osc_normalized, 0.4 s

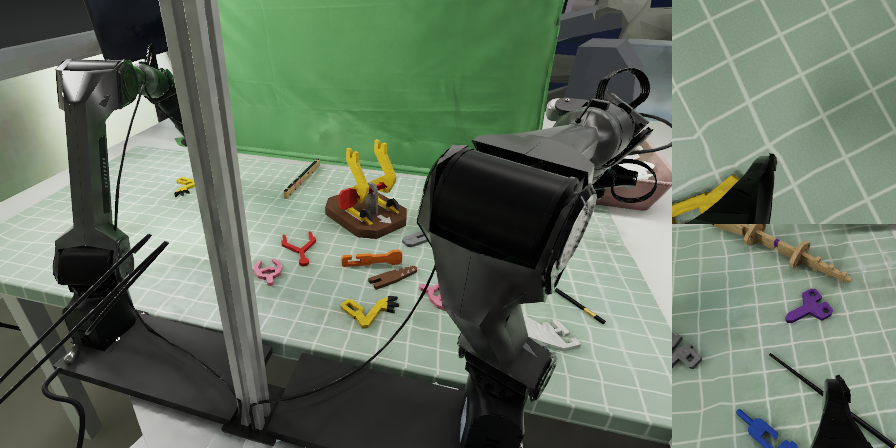R 279 -370 227, 74 -8 -66, -10 -100 1, 38. L 481 376 95, 44 -21 -87, -44 -90 0, 88. Camera -390 -207 531, 81 25 -54, 29 -96 0

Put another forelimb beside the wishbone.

[0.000, 0.000, 0.000, 0.000, 0.000, 0.000, 0.26, -0.008, 0.265, -0.101, -0.004, 0.005, 0.059, -0.79]
